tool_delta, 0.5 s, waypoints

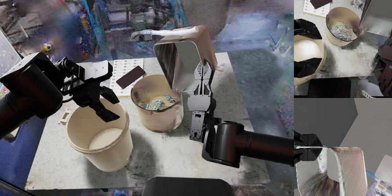R 151 551 563, 16 -44 88, -84 40 36, 3. L -171 606 427, 37 92 15, 7 14 -99, 55. Camera 939, -8 79 61, 100 10 0

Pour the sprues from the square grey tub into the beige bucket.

R557448499497538517497 L500500500500500500501
